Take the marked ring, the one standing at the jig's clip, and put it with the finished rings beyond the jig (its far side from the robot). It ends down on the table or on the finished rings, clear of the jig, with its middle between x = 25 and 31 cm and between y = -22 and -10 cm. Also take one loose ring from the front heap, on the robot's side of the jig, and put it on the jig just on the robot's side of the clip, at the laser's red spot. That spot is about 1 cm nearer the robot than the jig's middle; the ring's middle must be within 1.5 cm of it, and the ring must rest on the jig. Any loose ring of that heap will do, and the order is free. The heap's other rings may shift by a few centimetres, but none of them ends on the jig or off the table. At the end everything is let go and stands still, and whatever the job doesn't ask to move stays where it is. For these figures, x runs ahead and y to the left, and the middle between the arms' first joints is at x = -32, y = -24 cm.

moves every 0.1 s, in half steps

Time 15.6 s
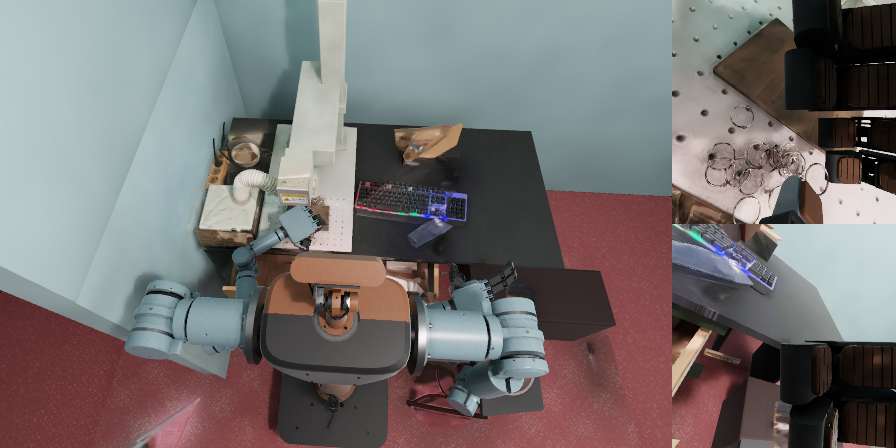C562 R610780358507562578400501508145e598776283 L479802405491598518556490582016e433772310

L500494500
hold
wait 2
L497500512509498510500
L493498524515494519500
L497496516509496514500
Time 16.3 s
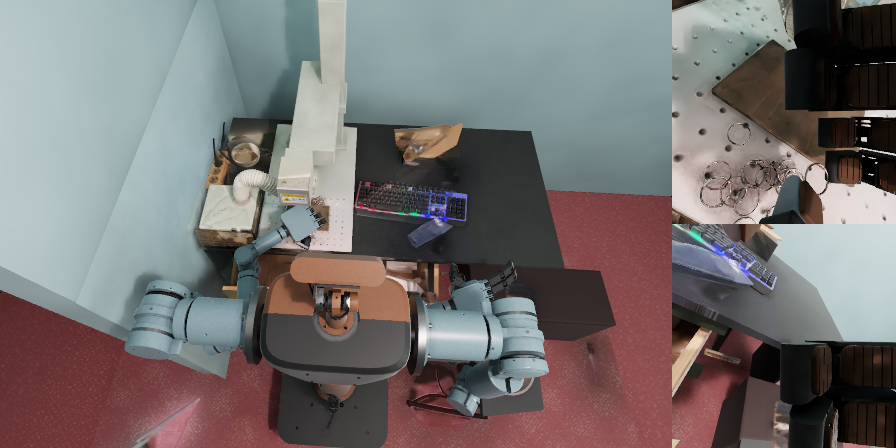C562 R610780358507562578400501508145e598776283 L478801408482595525556489582016e434772309

L499498514507498510500
L495500522511496513500
L494498526511496513500
L495498520507498510500e488504509
L497500520507498510500e486504509
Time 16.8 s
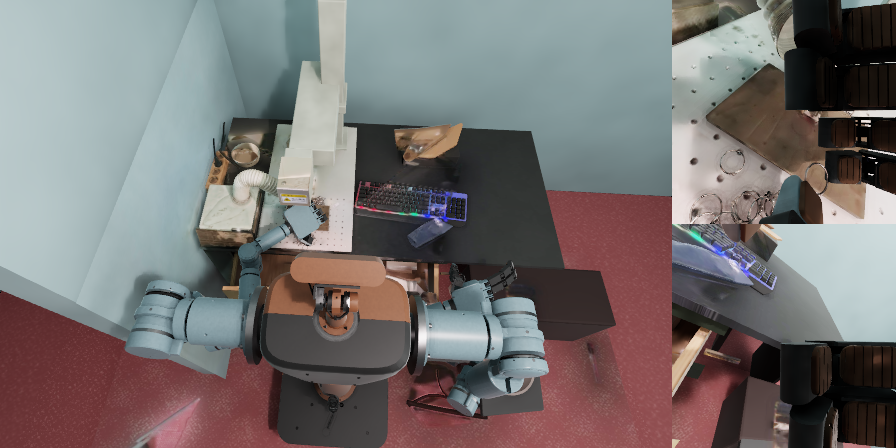C562 R610780358507562578400501508145e598776283 L477800413471590531554488583016e434771310

L495504524511498513500
L495504524511498513500
L495504520507496512500
L495504520509496512500
L497504518511498513500
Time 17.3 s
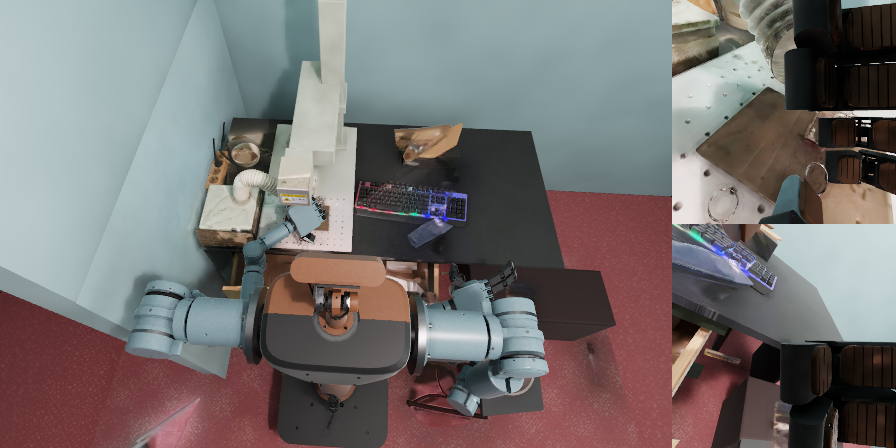C562 R610780358507562578400501508145e598776283 L475802420458582539553487584016e434771312

L497506516509498512500
L499504512506498508500
L501506510504498506500
L499508510504498508500
L498508508504498506500e490504503
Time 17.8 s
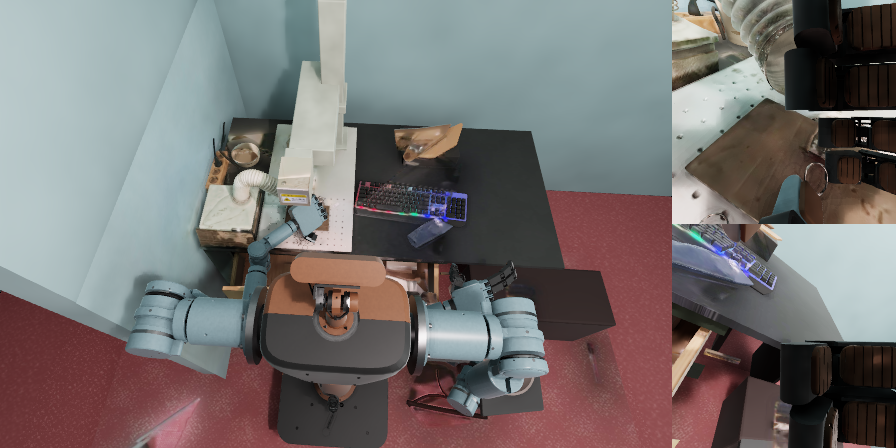C562 R610780358507562578400501508145e598776283 L474804423451576543553487584016e435771313

L500506506e488504503
L500508502
L500508502
L500506502
L500502500500500502514
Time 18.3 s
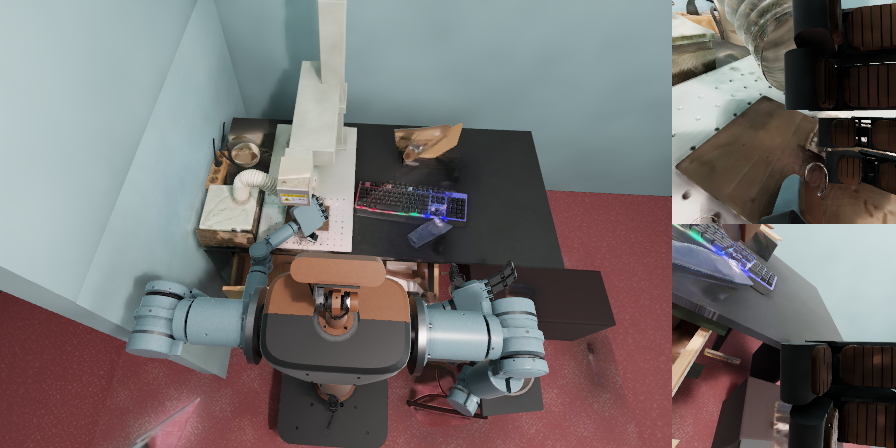C562 R610780358507562578400501508145e598776283 L475805424451575543553486584018e434771314

L500500500500500502514
L500496500500500500514
L500492500500500500510
L500482498500500500505
L500474494
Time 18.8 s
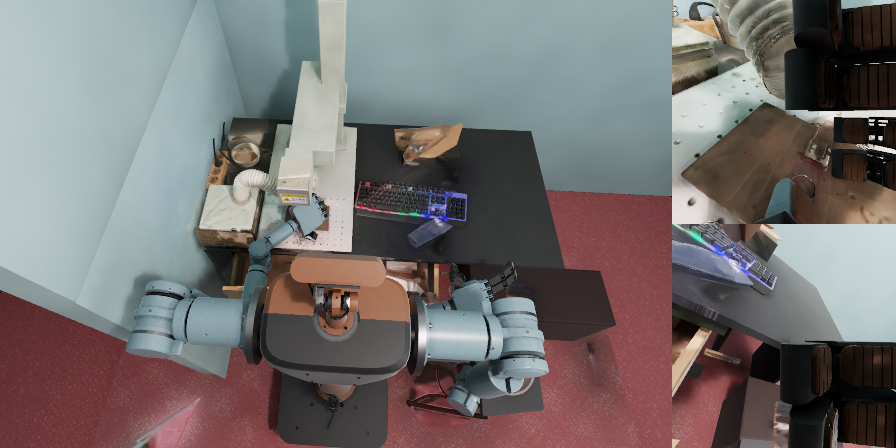C562 R610780358507562578400501508145e598776283 L474802424450575543553487584033e434771313

L498484496
hold
hold
hold
L494502494498498496500e500502496
L479506477491498484500e495506482
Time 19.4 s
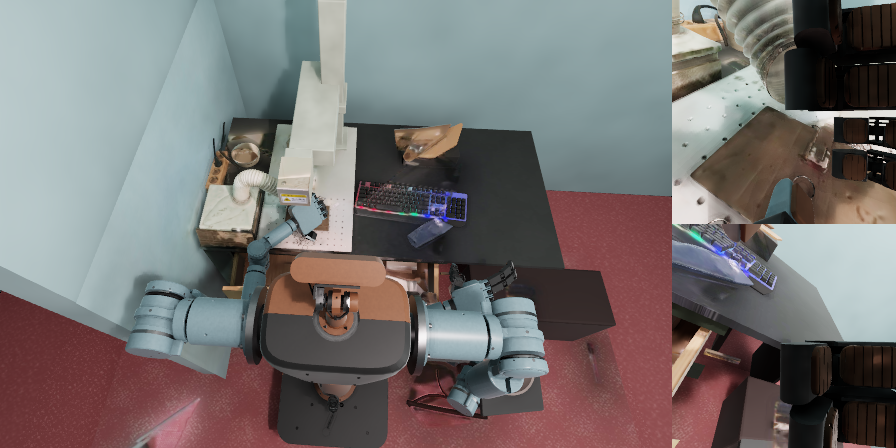C562 R610780358507562578400501508145e598776283 L473801422452577542552486584034e433771311

L457508452487500475500e488512467
L438504433486500469500e481514451
L429494416486500467500e477514441
L430484402488502471500e474512435
L438476399493506476500e474508435
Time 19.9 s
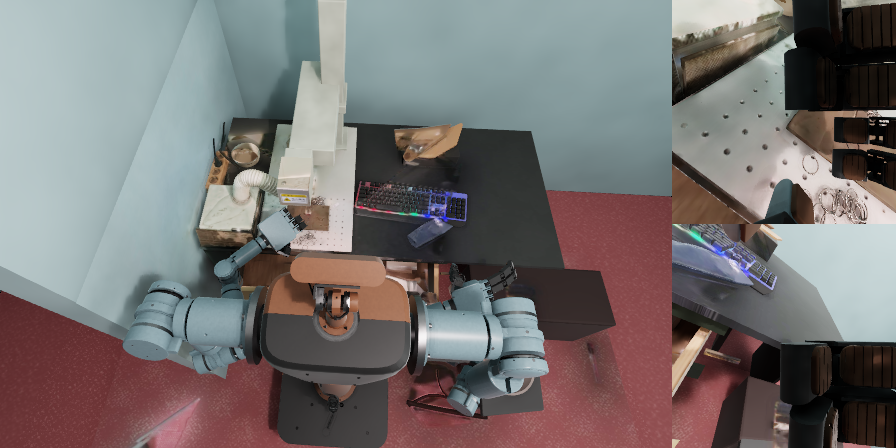C562 R610780358507562578400501508145e598776283 L457798400479592532549482585034e428774298

L448474405495510484500e477504445
L463478420497510490500e481502457
L479488449500506496500e488500473
L493498480e495500490
hold
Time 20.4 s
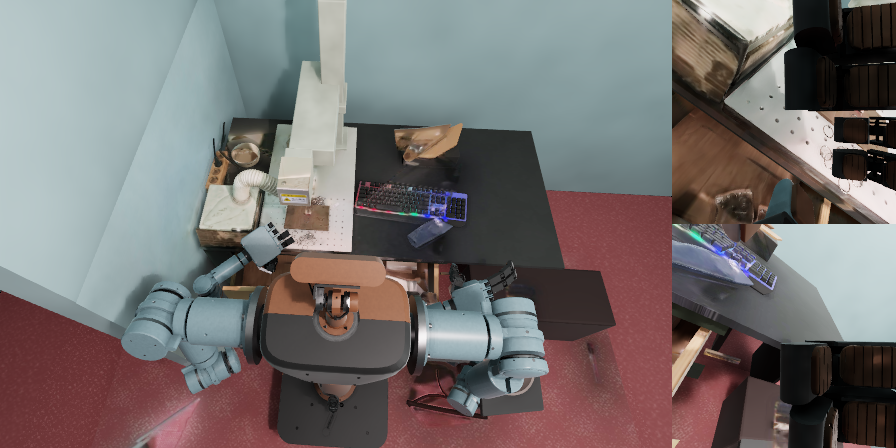C562 R610780358507562578400501508145e598776283 L451794386487594531553480582034e425775289

hold
hold
hold
hold
hold
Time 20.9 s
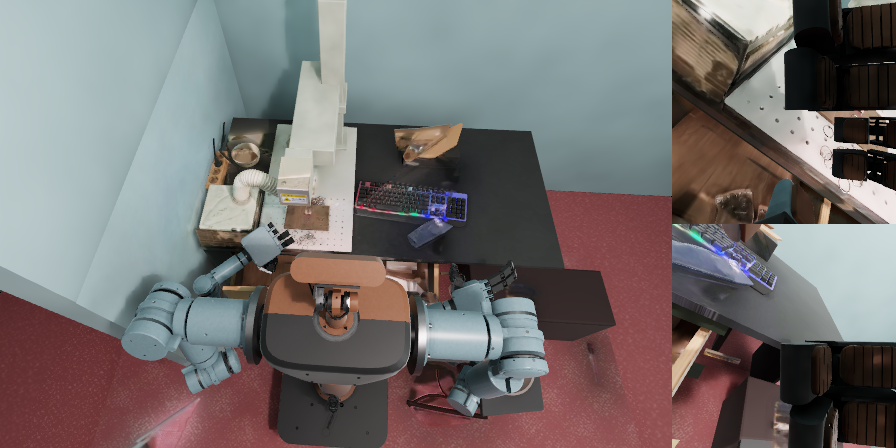C562 R610780358507562578400501508145e598776283 L451794386487594531553480582034e425775289

hold
hold
hold
hold
hold
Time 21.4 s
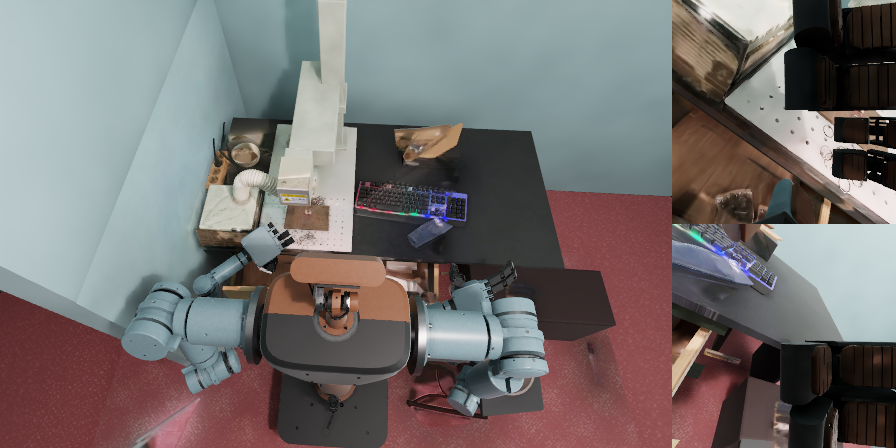C562 R610780358507562578400501508145e598776283 L451794386487594531553480582034e425775289

hold
hold
hold
hold
hold
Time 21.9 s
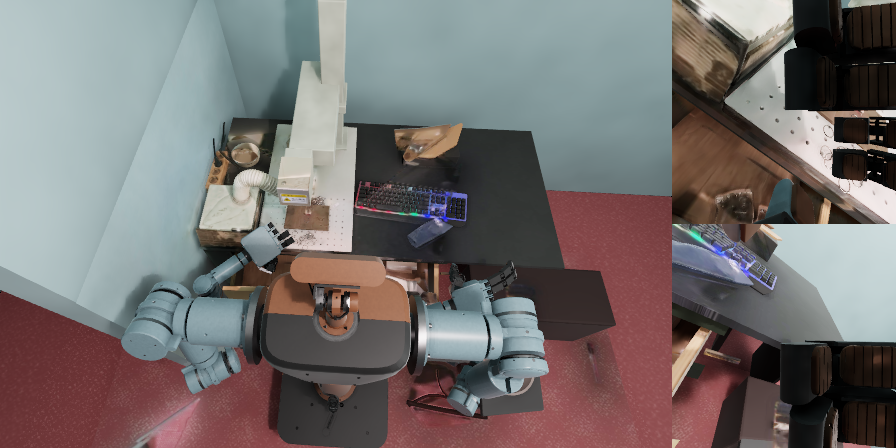C562 R610780358507562578400501508145e598776283 L451794386487594531553480582034e425775289

done
